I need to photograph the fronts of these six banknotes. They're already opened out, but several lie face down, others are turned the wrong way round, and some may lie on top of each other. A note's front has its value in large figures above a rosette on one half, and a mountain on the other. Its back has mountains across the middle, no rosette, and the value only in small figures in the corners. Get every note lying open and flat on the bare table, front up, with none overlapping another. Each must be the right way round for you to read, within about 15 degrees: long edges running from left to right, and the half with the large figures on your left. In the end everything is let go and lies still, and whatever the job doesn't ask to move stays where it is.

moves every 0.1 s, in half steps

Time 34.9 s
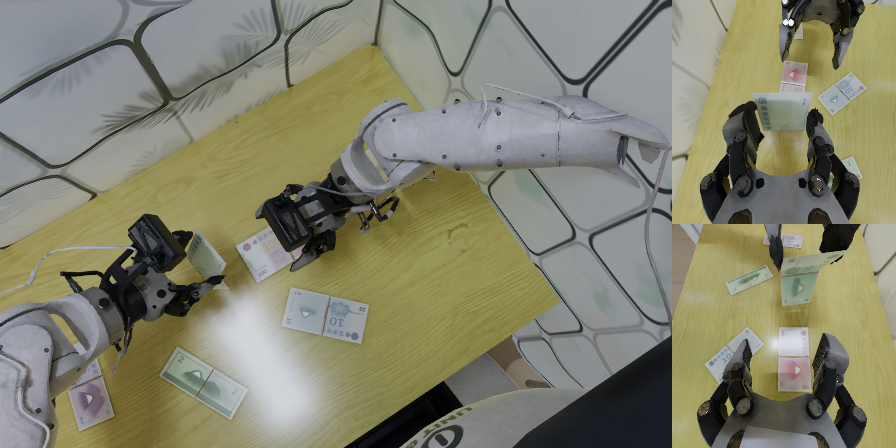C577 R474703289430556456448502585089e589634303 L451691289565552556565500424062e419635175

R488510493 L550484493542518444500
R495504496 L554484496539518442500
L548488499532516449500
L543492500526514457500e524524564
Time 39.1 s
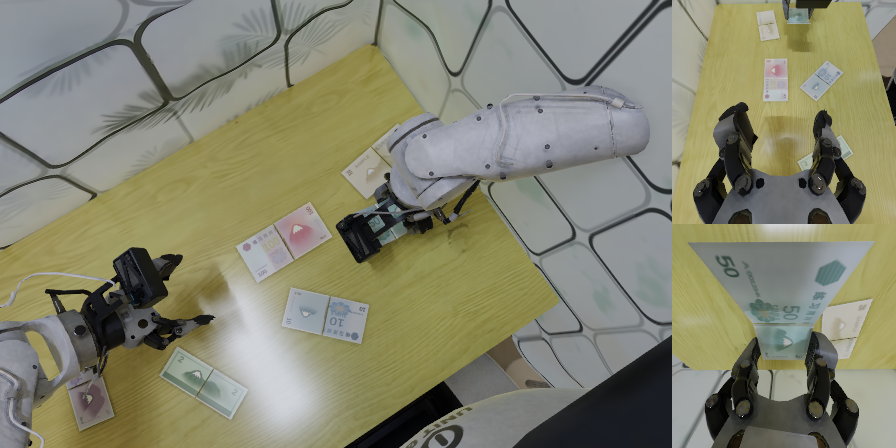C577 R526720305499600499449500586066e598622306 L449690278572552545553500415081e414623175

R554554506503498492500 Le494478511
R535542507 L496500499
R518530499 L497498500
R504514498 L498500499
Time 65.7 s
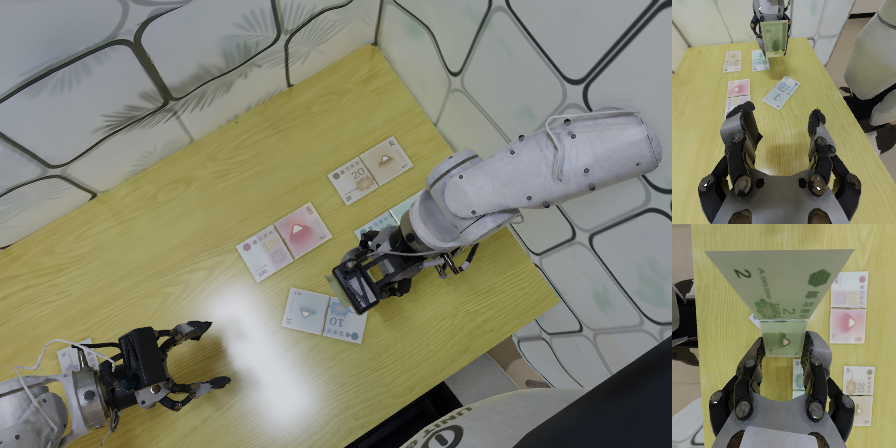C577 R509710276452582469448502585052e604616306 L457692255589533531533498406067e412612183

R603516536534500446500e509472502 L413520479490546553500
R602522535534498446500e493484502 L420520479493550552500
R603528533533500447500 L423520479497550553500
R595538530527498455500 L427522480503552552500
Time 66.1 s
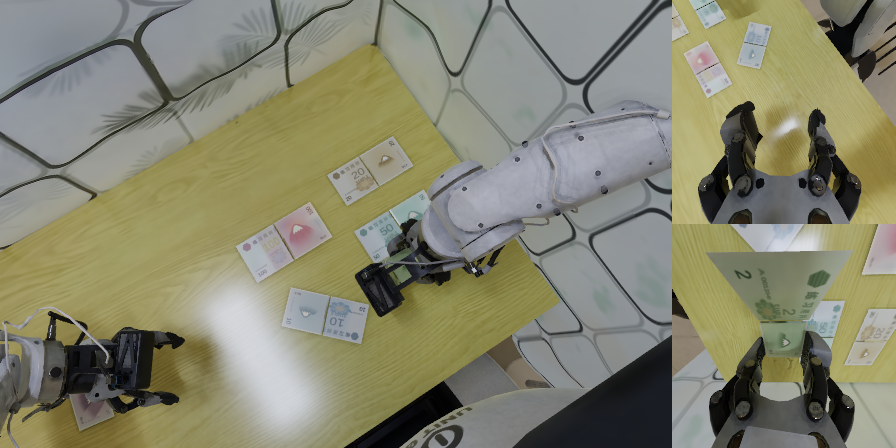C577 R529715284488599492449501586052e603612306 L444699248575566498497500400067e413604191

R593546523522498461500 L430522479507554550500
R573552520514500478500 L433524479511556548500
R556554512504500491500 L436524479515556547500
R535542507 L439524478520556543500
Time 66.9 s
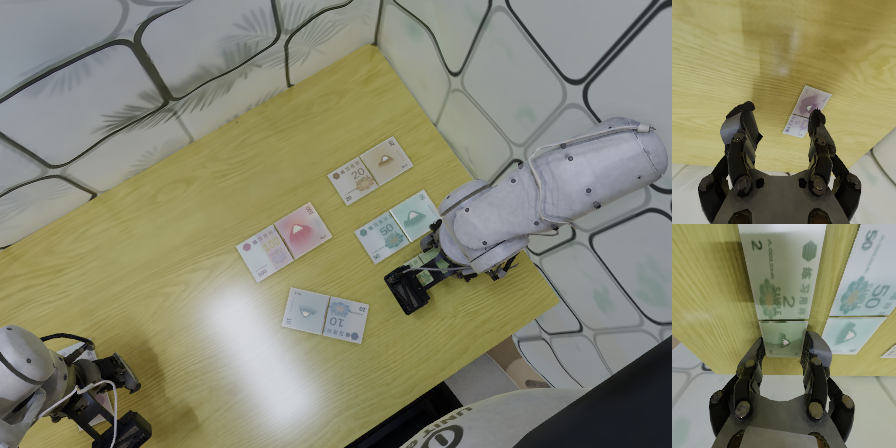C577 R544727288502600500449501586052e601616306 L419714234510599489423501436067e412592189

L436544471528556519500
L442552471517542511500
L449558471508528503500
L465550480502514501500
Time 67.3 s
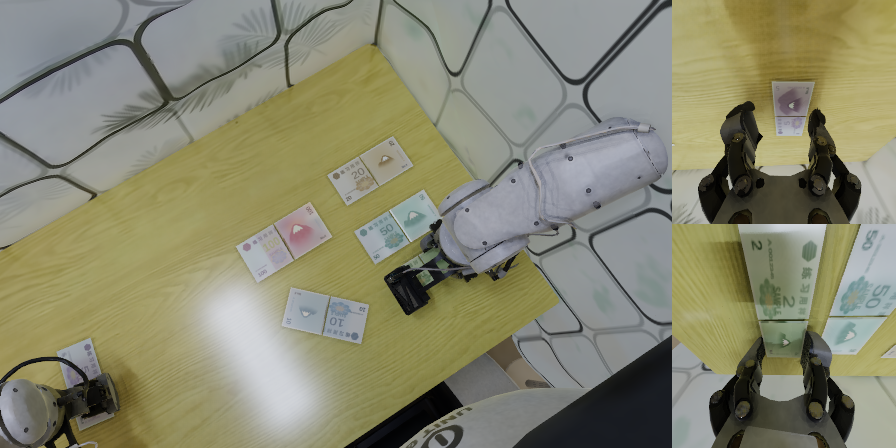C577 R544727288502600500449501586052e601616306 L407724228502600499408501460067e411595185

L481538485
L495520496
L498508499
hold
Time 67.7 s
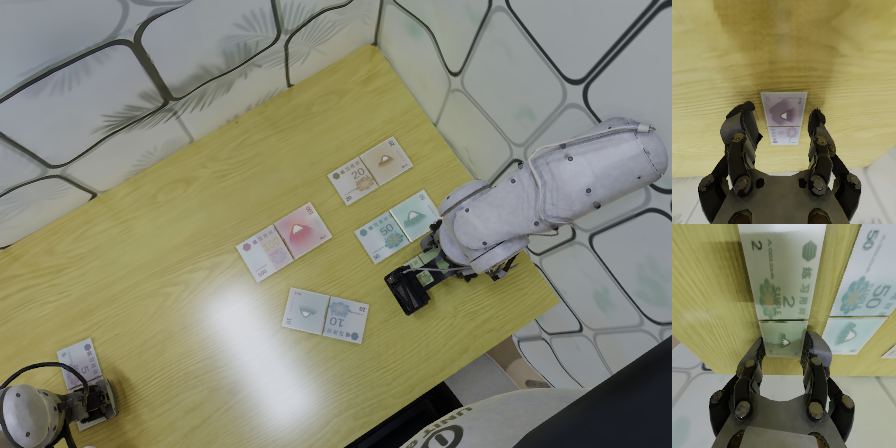C577 R544727288502600500449501586052e601616306 L406728226502600498408501461067e412597186

hold
hold
R498500499500500500514 L499506502
R498500499500500500513 L497510500
R500494500500500500509 L497510498
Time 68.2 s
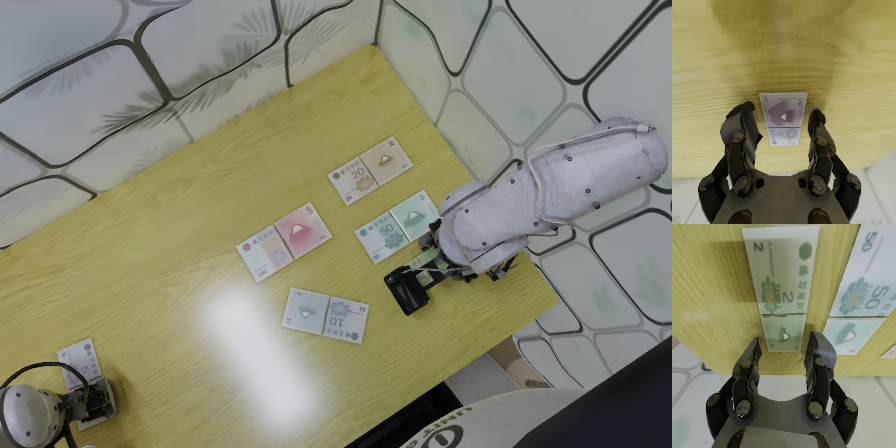C577 R543727288502600500449501586063e601615306 L405729226502600499408501461067e412598187

R500488500 L498508499
R502490501 L500504500
R502490501 L502504501
R503488500
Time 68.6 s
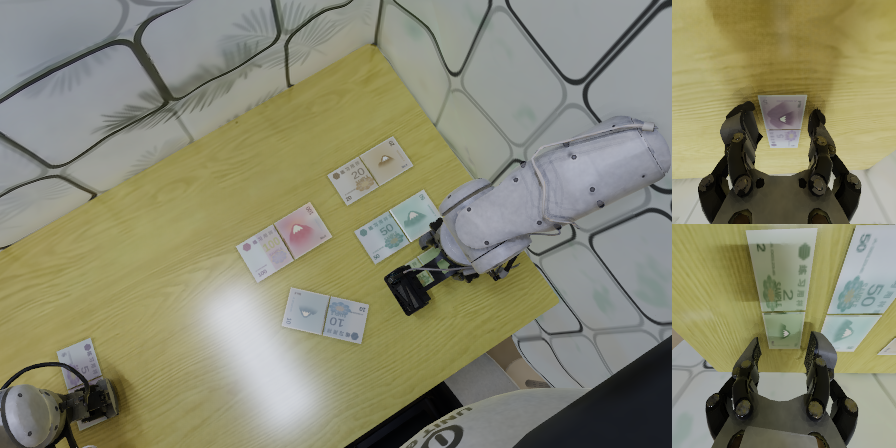C577 R543725288502600500449501586064e602614306 L405730226502600499408501461067e412599187

R500486500 L500504500
R500486500
R502486501 L500504500
R502486501
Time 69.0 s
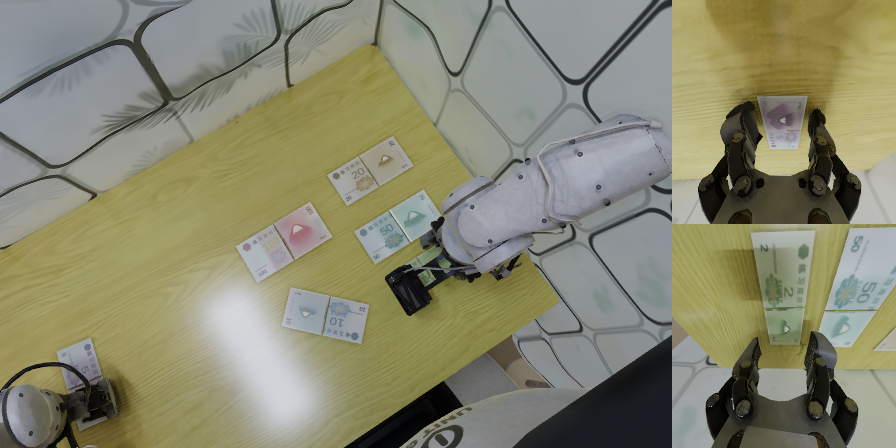C577 R543722288502600500449501586064e603613306 L405731226502600499408501461067e412599188

R502486501 L500504500
R500486500
R500500500 L500500500
R500500500
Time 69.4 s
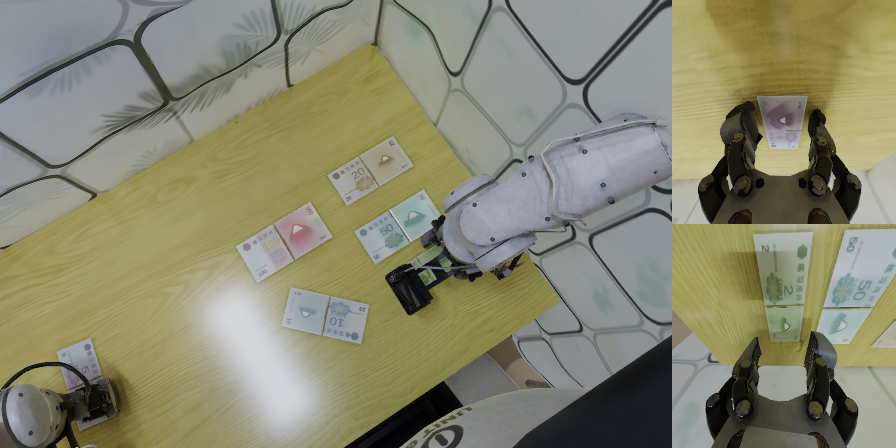C577 R543721287502600500449501586064e604612306 L405731226502600499408501461067e412599188

hold
hold
R502494501 L500500500500500500493
R502488501 L500500500500500500493
R500490500 L500500500500500500495
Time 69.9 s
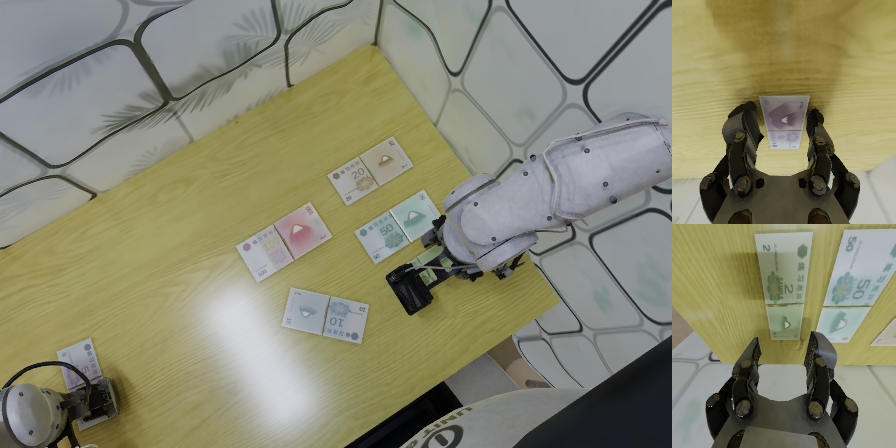C577 R543720287502600500449501586064e604612306 L406731227502600499408502461063e412599188

R500490500 L497500498499500502483
R500488500 L497500498499500502483
R500490500 L495502496499500502488
R500496500 L494502495499500502493
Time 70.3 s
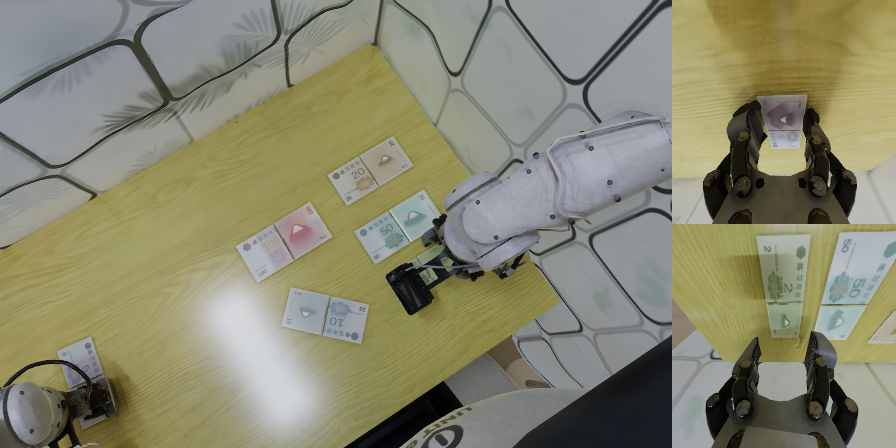C577 R543718287502600500449501586064e605611306 L406730227502600499408502461053e412599188

R502498501 L494502495499500502493
L494502495499500502493
L495502494
L495502494
L495502494
L495502494
L495502494
R484502491500494500500 L495486496499496502490
R471504483500488500500 L496470499500492503490
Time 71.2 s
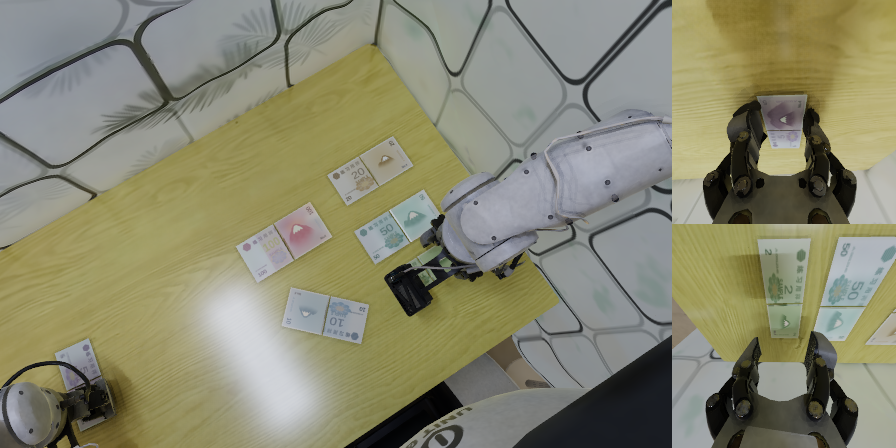C577 R542718287502600500447501585064e602611306 L406729227501600498408501460053e412599187

R452504471500462500500 L502464511502464501504
R444504465500442500500 L504468518500440500500
R441502465500430500500 L507478520500430500490
R446500469500426500500 L504482521503426500490
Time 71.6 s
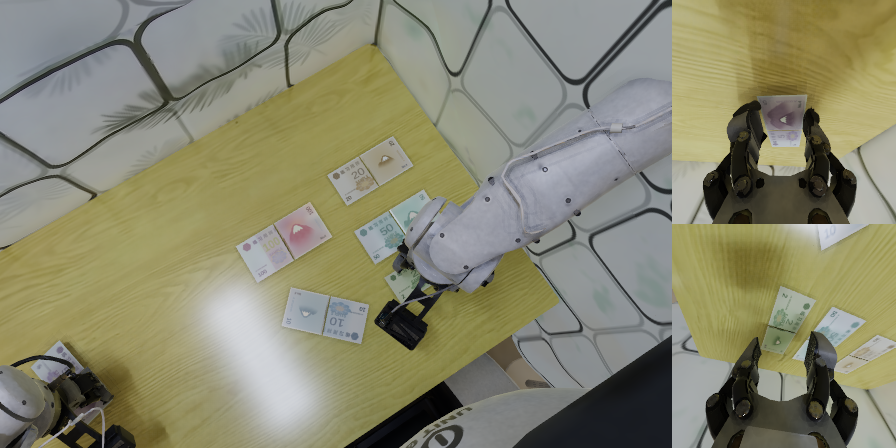C577 R531718280502600500417502555064e589611308 L406724232501600499434500425053e411598184

R449498474502424501506 L508490516503426500504
R455498476502424501506e448500498 L506494515500426500500
R458498476500426500506e450500497 L509498514501428498490
R457500474499426502500 L503500515501428498490
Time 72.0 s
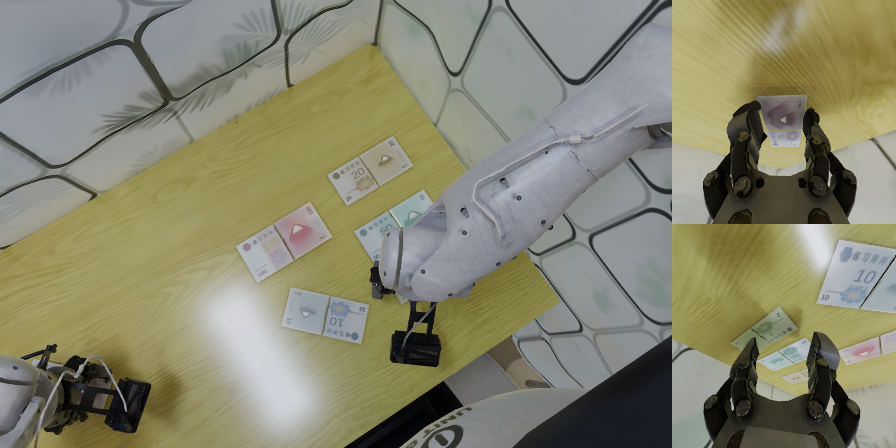C577 R522718274501600501400501503070e577610308 L407722239502600500483500401053e411602180

R457500477500424500500 L503504512500426500504
R461500478500426500500e431470488 L503506515500424500500
R460500477500426500500e422458483 L505510514500430500500
R465500483503424500500 L502512511500438500490
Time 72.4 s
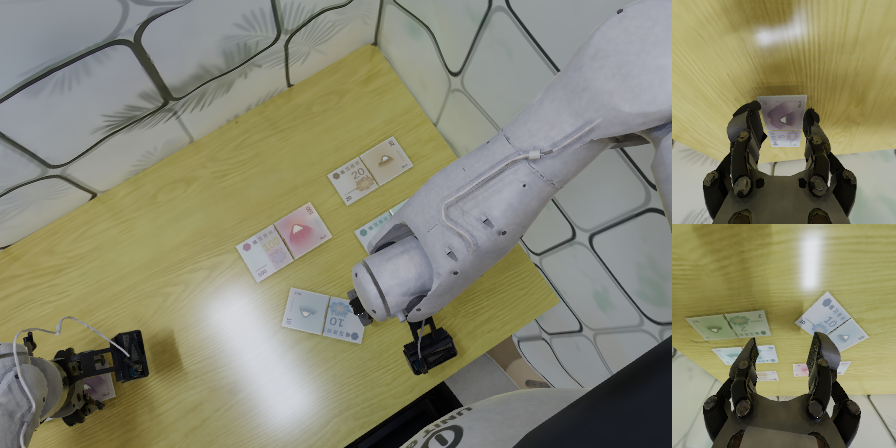C577 R514718269500600501413500451071e564605305 L405724244502600501535500406053e411607179

R464502485503424500500 L503520512500454500490
R465504483503424500500e405438453 L502526514500466500504
R464510485503424500500e403442443 L501528508500482500500
R466512489504424498500 L499524504
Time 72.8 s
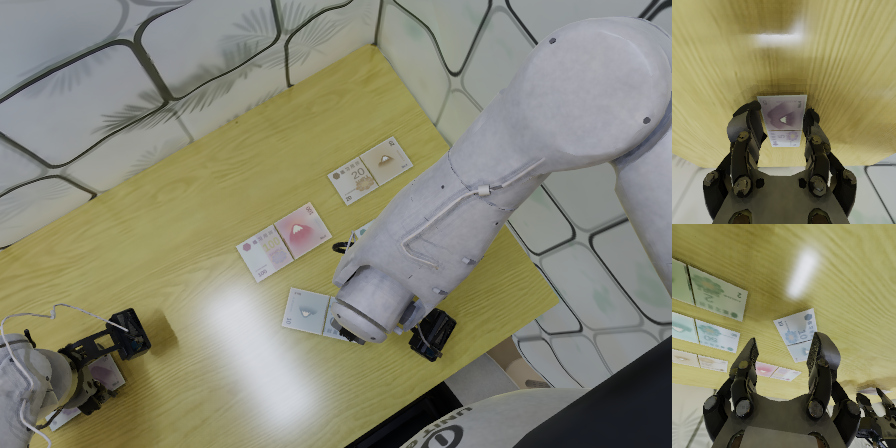C577 R506719264499600500451499413071e547596297 L404728247502600501553500415053e411611182

R467524487503440500500 L497514500499500502490
R468534486503452500500 L497504500e502492511
R483538489501476498500 L498500499502500501504e500488510
R492534494501492498500 L496498502
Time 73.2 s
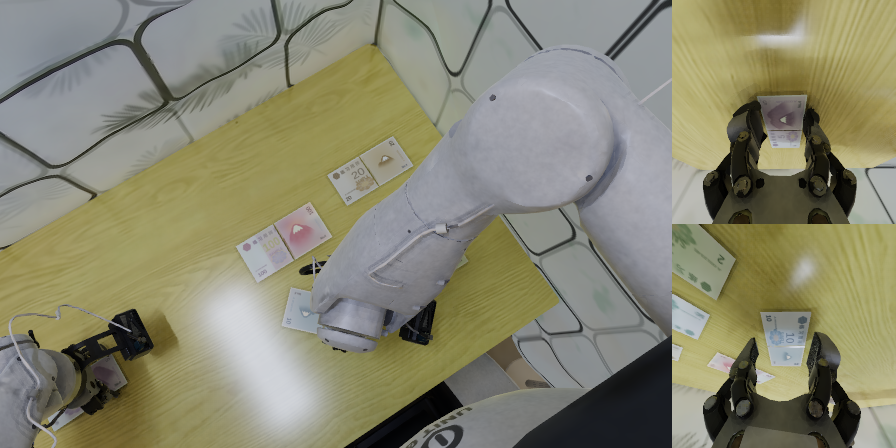C577 R501725261498600501476501403071e538597290 L404730246501600501553500415053e412610184

R500520497
R500508497e505514506 L499498502500500500490
Re508510509
L499498502500500500504
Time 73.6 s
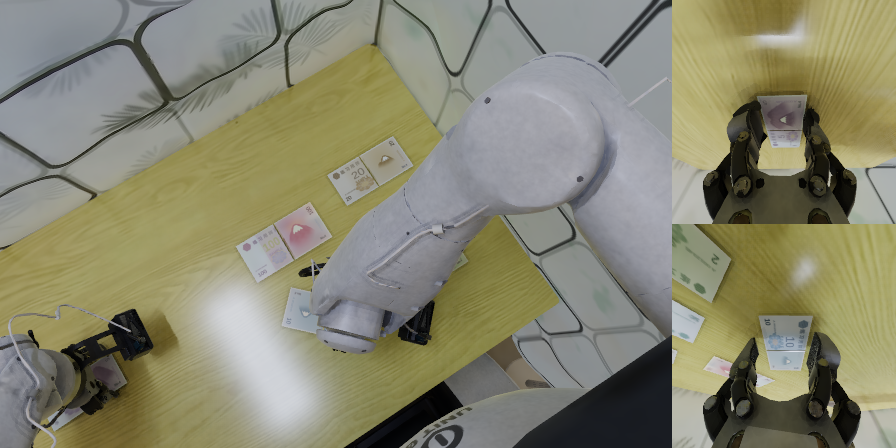C577 R501726261499600501477501403071e538599291 L404730246501600501553500415053e412610184

L499498502
hold
hold
hold
R501504496 L500498500500500500516
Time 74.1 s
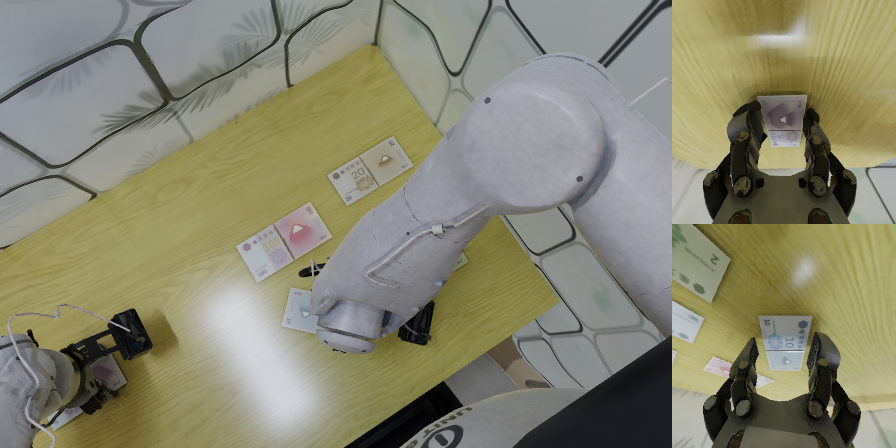C577 R501727261499600501477501403071e538600291 L404730247501600501553500415054e412610185

R502508494 L502498501500500500516
R500508493500502500500 L502498501500500500512
R500506497 L502494501
R498506499 L500488500
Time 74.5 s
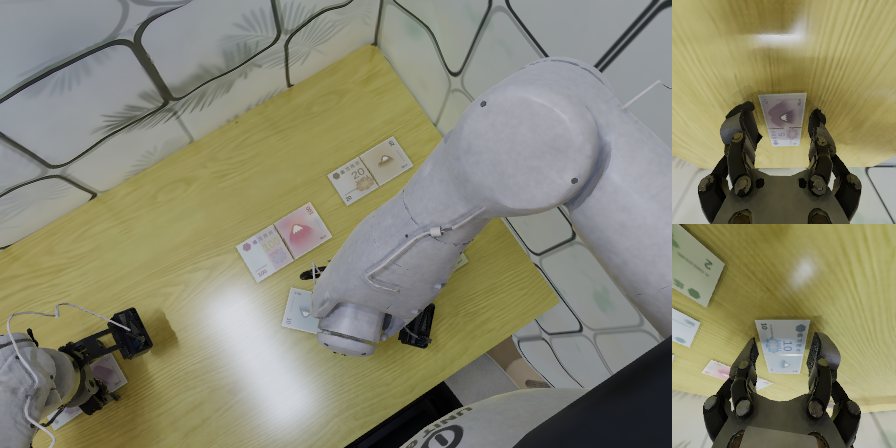C577 R502728260499600501476501403071e538601291 L404729247501600501553500415068e412610184

Re507512508 L500490500
Re508512509 L500490500
R501502498 L501488498
R500502500 L500484500e499482502
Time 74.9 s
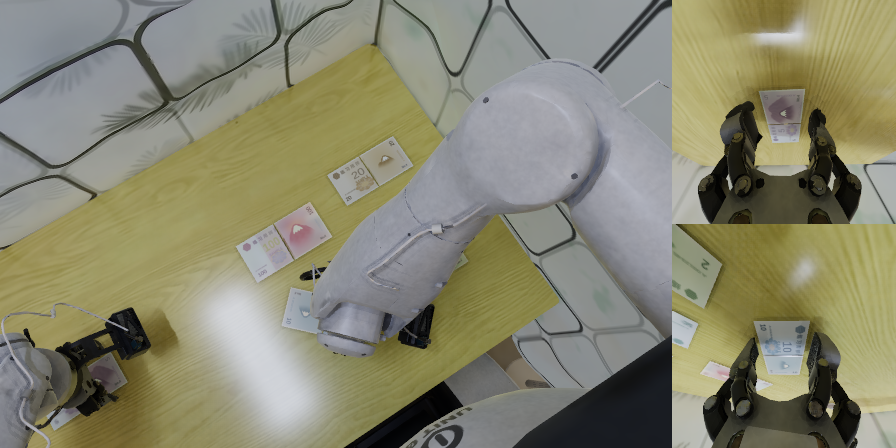C577 R502728260499600501476501403071e539603291 L404727247501600501553500415068e411608184

R500504500 L500484500e499480504
R499504502 L499484502
L502486501
R500500500 L500500500
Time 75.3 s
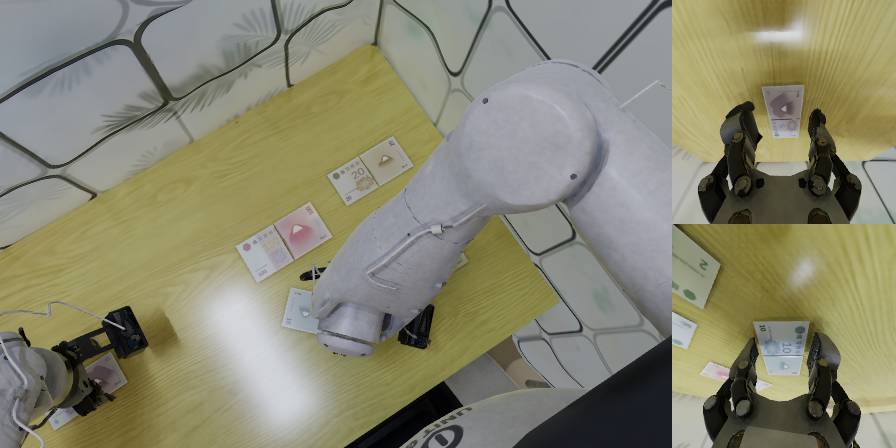C577 R502729260499600501476501403071e539603291 L404724247501600501553500415068e411605184

L500500500
hold
hold
L501494498
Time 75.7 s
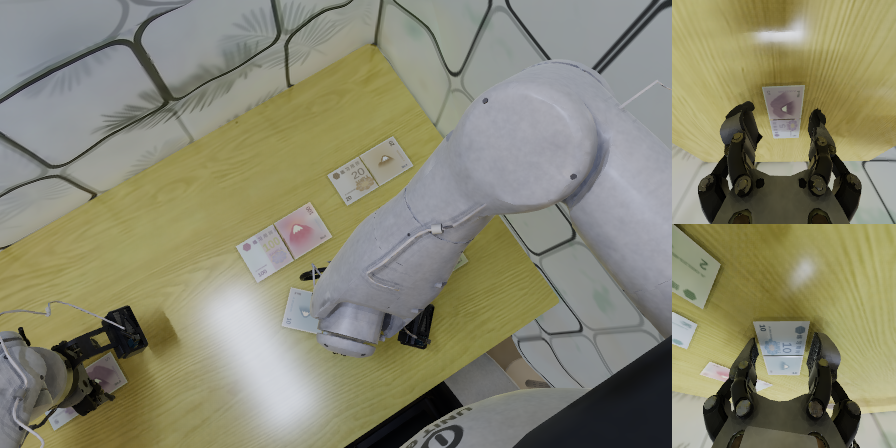C577 R501729260499600501476501403071e539603291 L404724247501600501553500415068e411605184

L501488498
L500490500
R500500500500500500483 L500490500
R500500500500500500483 L500488500
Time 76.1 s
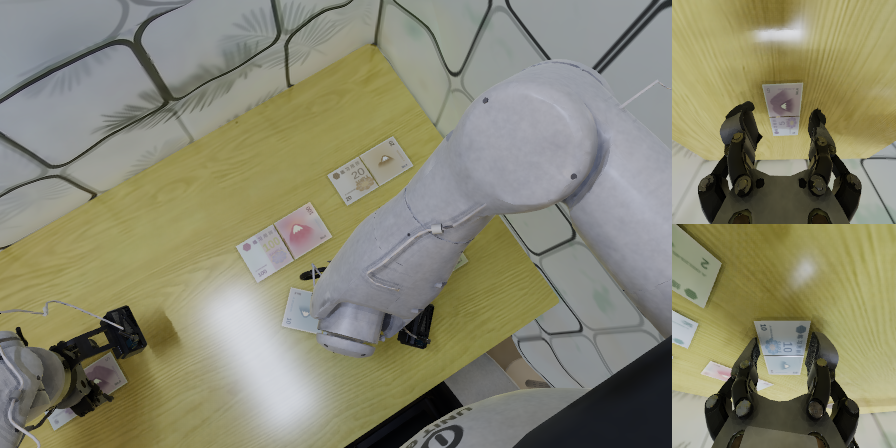C577 R501728260499600502476501403064e539603292 L404722247501600501553500415068e411604183

R501498498498500499488 L500490500
R500498497498500499495e505506504 L500496500
R498496499500500500495 Le501492506
R501498498500500500495 Le501492506
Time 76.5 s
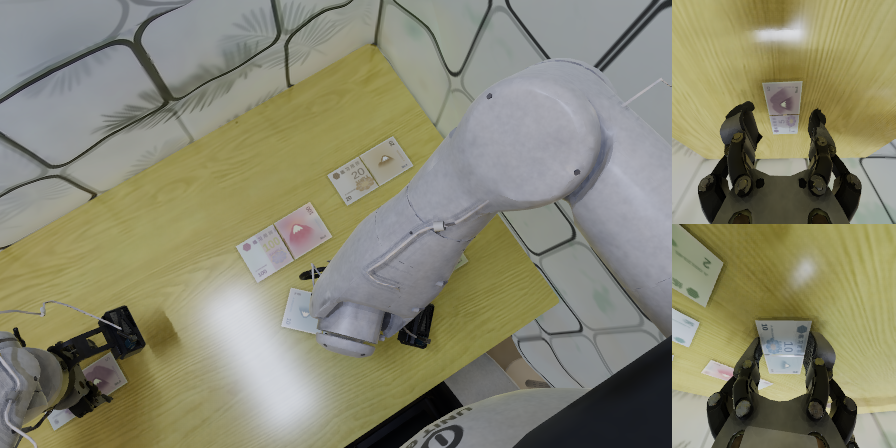C577 R501728260499600502476501403060e540603292 L404721247501600501553500415068e411603183

R501498498500500500505
hold
hold
hold
hold
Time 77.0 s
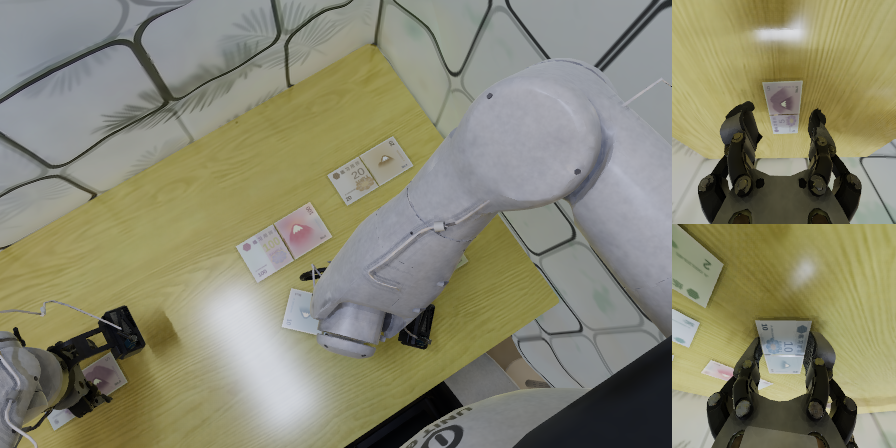C577 R502728260499600502476501403060e540603292 L404721247501600501553500415068e411603183

hold
hold
R497484500499504502500 L499490502
R494470498497510500500 L499484502
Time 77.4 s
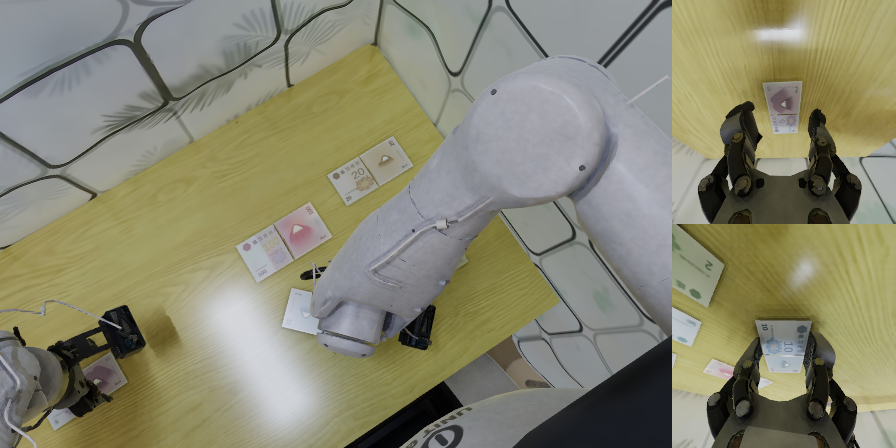C577 R501726260499600501474501403060e541603293 L405720247501600501553500415068e411602183

R487468500499538502500 L497474500
R483472499500562500500 L498468499
R483482492497572500500 L497474500
R483488489498576503500 L499482502
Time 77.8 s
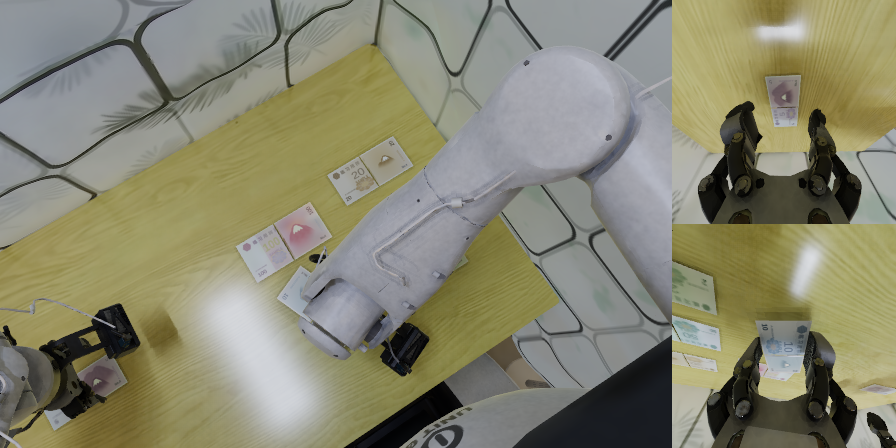C577 R498721261499600503435502424060e547607297 L405715247501600501553500415068e411600181

R484494491497578500500e531558516 L500492500
R487498487494578501500e516544505
R482496497500578500500 Le501486508
R485498496500578500500 Le501484508
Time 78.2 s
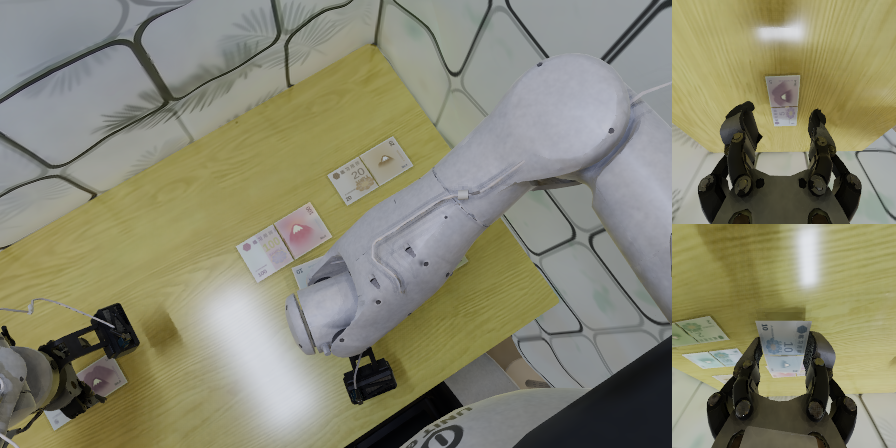C577 R495720261500600502404501471060e552617299 L405715247502600501553500415068e411599181

R484500495499576502500
R486502499500576500500e483496492
R485502496500576500500e484500491
R486502502503576500500
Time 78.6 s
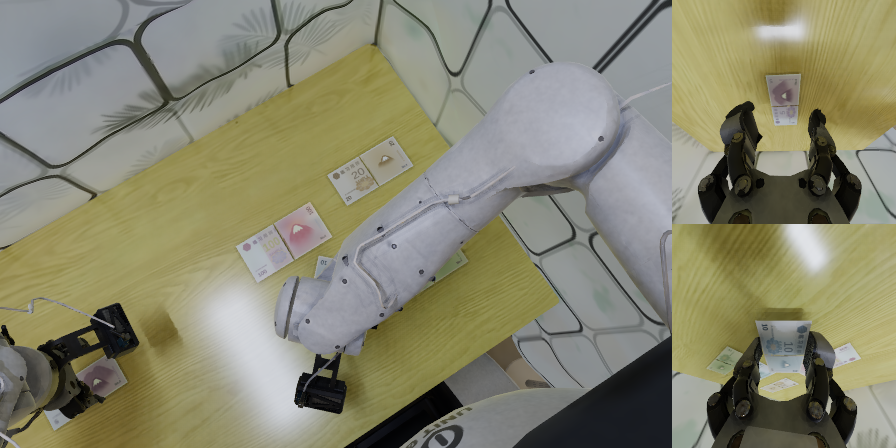C577 R492720261501600502404500528060e550619298 L404715247501600501553500415068e411598182

R486506499500576500500
R484510495498576499500 Le503486510
R485512493498570499500 Le502484511
R485514493500564500500
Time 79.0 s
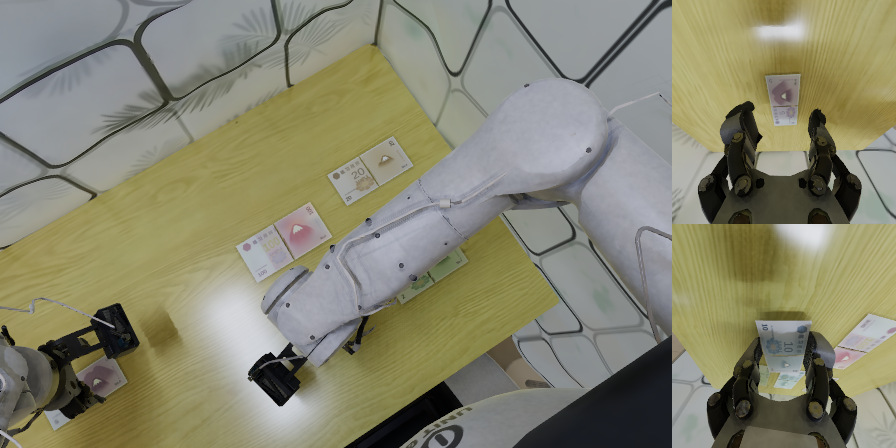C577 R490721261502600502431500573060e550625296 L405715247501600501553500415068e411597183

R485522493499550502500
R485528493497536500500
R492528494498518499500
R495524494
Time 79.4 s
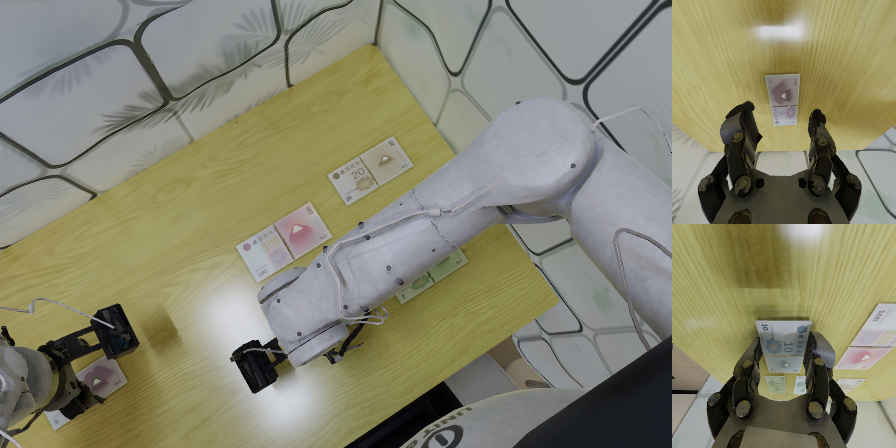C577 R488726261502600500449501586060e549629294 L404715247501600501553500415068e411597183

R498514496
R498506499 Le502490507
Le501490506
hold
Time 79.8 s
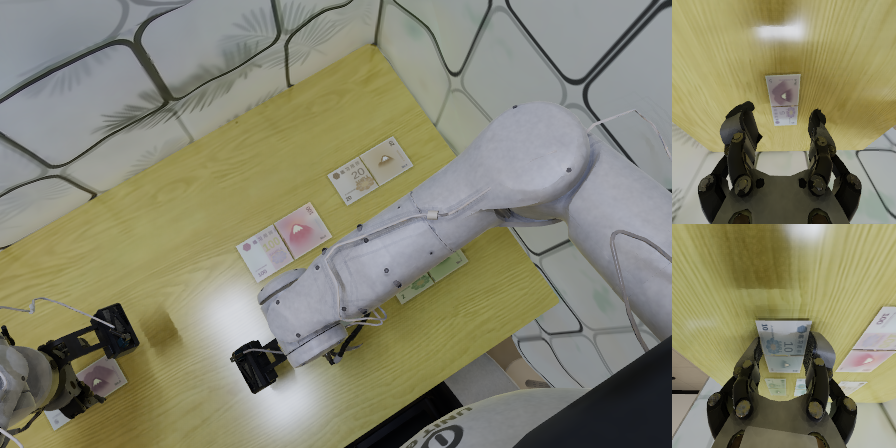C577 R488727261502600500449501586060e549630294 L405715247501600501553500415068e411596184

hold
hold
hold
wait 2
R500500500500500500517
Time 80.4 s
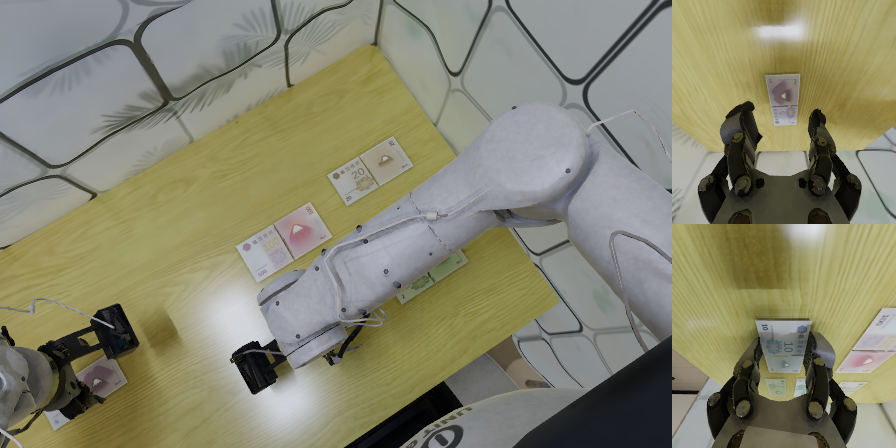C577 R488727260502600501449501586062e549630294 L404715247501600501553500415068e411596184

R500500500500500500517
R506484502500500500512 L494488495
R511468506 L488474493
R538444526497502508500 L475448486
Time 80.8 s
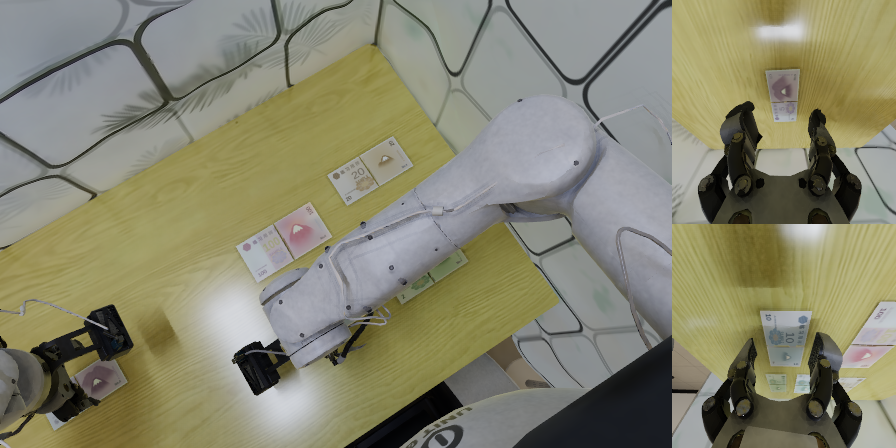C577 R490723261501600500448501585076e553628296 L403711246502600501553500415068e411594182

R564428544492502514500 L467428480
R587432561489502517500 L463428482
R594440564489500521500 L468436486
R603448566487502523500 L479458489
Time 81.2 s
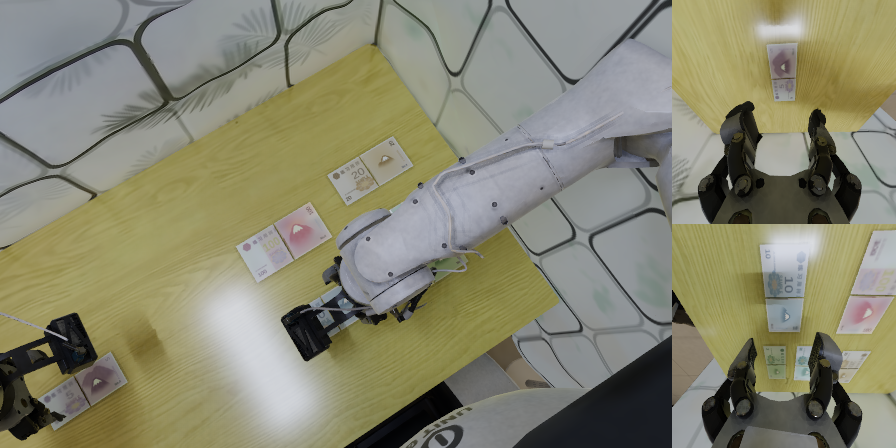C577 R506711272488599492448501585076e580619306 L397698242502600501553500415068e411589174

R606452566486502522500 L488472493e506474492
R607456567486502522500 L496488495e505474506
R606458569489504521500 L496494499
R606458569489506517500
